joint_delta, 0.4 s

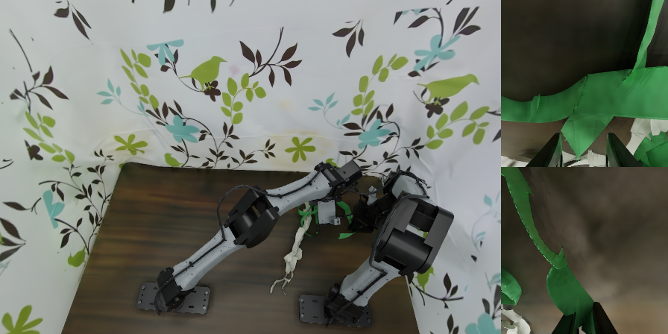R joints -27 104 65 -67 -16 -5, 242 -303 45, -11 36 -93, -44 -85 -28, 11. L joints -55 149 136 -61 -12 117, 350 -209 30, 31 -9 -95, -15 98 -14, 30. Camera -110 17 898, 55 2 -84, 7 -100 2

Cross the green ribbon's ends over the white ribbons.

R500500500500500500489 L501528515515487504501
